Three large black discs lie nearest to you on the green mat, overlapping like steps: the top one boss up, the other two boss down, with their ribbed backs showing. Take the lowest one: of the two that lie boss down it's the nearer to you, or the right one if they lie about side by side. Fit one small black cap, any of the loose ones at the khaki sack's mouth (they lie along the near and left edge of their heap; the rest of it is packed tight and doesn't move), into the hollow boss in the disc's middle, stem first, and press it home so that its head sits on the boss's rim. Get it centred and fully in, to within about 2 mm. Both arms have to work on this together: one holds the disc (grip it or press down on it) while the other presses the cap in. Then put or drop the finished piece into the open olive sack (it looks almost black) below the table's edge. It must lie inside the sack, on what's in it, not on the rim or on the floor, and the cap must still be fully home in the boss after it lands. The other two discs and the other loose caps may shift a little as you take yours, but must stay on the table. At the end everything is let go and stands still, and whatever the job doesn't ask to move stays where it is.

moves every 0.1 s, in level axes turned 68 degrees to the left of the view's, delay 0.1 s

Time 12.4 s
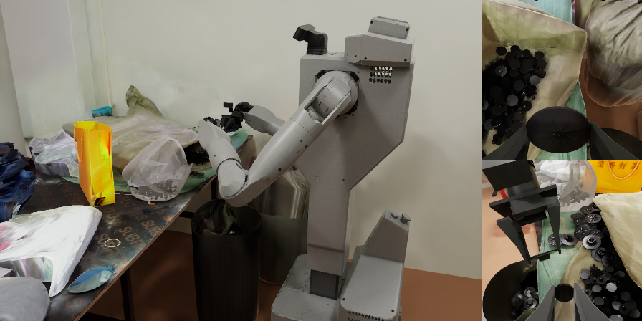C562 R557612352403525507509507599015e600638248 L535626347578560516512511401050e418622267

R499490500503483507500e528481520 L517481500502494439490e543562422
R505492499503484505500 L515482502502494438490e550557428
R511490502504485505500 L513485504502494439490e557551434
R500493501504489504500e533477515 L511485504501495448490e555541447
R496498500502493501500e526482509 L510487504500495458490e551531461
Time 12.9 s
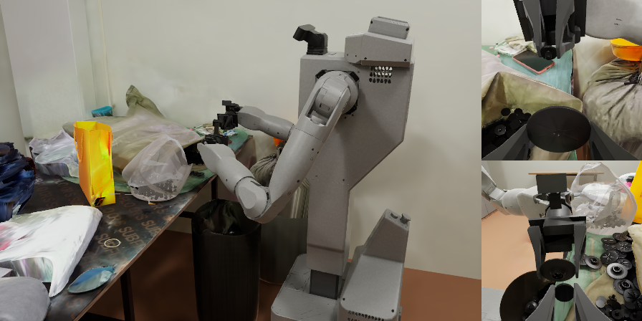C562 R553609350403512478478501598015e609630257 L542617348598503519519505402050e429637250

R498499501 L509491501499497476490e535517479
R496501501 L510493499499499493490
R496502500e511494499 L504490501
R498502501e511494500 L497490505
R503501501 L497496503
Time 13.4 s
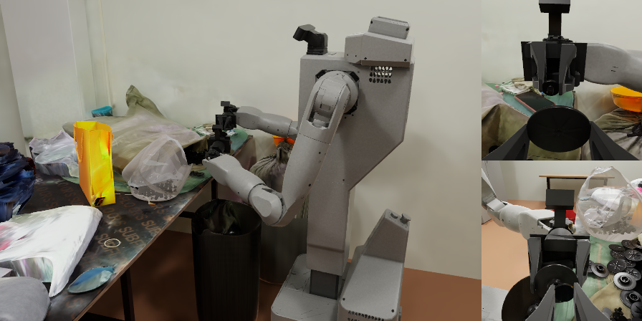C562 R551610349404511476476502597015e615627258 L546614348596482522522499402050e441643243

R505497503
R502499502 L498499501
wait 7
R498500500 L500498501
R496501499 L499495501
R495501499e515491499 L498493501
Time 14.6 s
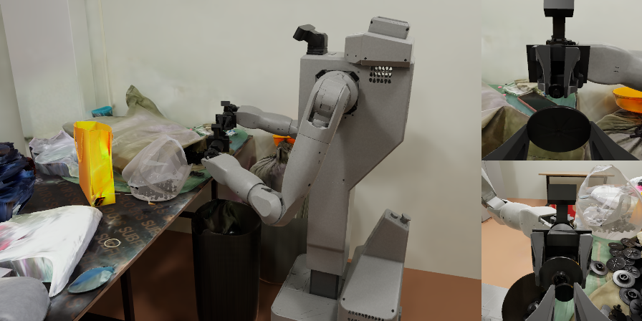C562 R552608350403512477477500597015e618625258 L546614348596482522522499403050e440643243

R495502498e521487500 L498494501
R499501498 L498494502
R500500500 L499492502
R496500499e513490501 L499494502
R494500498e516488501 L499497502
